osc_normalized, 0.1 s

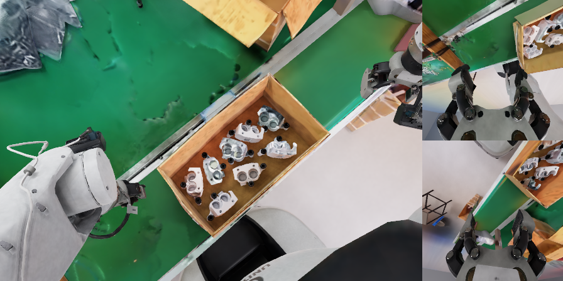R 212 -454 292, -11 13 -99, 75 66 0, 89. L 364 121 272, -2 3 -100, -30 -95 -2, 89. Camera 229 -9 958, 18 -13 -98, -60 -80 0

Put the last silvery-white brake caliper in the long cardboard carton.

[0.000, 0.000, 0.000, 0.000, 0.000, 0.000, -0.47, 0.020, 0.045, 0.008, -0.008, -0.009, -0.026, -0.47]
